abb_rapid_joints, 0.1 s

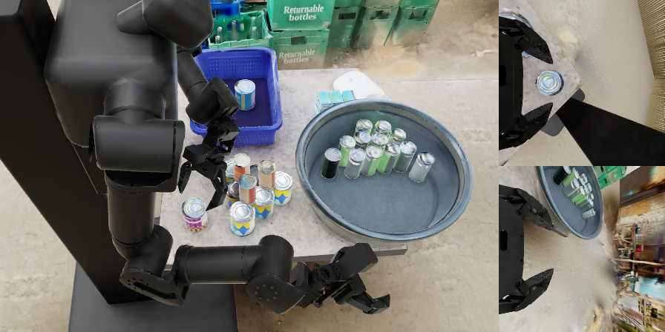R joints 7 -6 -17 -116 11 45 41, 488 -321 206, 79 23 -57, 28 -96 -1, 95. L joints -3 41 -64 -118 -31 11 -67, 43 -15 93, -45 -46 -77, -72 70 0, 95. Camera 136 -694 1222, 6 58 -81, 99 -11 0
T_ROB_R: MoveAbsJ [7.4,-6.4,-17.1,-116.0,11.0,45.3,40.6], vmax, fine, tool0;
T_ROB_R: g_MoveTo 94.6;
T_ROB_L: MoveAbsJ [-2.9,41.3,-63.8,-118.0,-30.8,10.7,-67.0], vmax, fine, tool0;
T_ROB_L: g_MoveTo 94.6;

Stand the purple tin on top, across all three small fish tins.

T_ROB_L: MoveAbsJ [-3.2,40.1,-64.2,-114.4,-31.0,8.5,-65.6], vmax, fine, tool0;
T_ROB_L: g_MoveTo 94.3;
